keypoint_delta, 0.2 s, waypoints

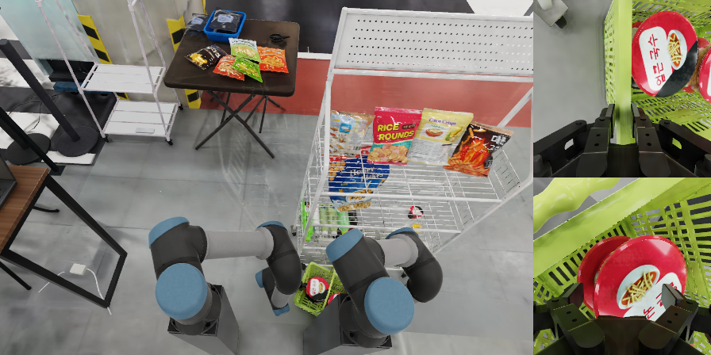R 467 1711 344, -38 89 -24, -76 -45 -47, 85. L 209 1661 409, 34 93 -17, 83 -38 -41, 17. Camera 1849, 2 83 56, 100 -2 0

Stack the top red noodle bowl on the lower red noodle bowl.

R500500500503502502496498498 L500500500490505505511495495
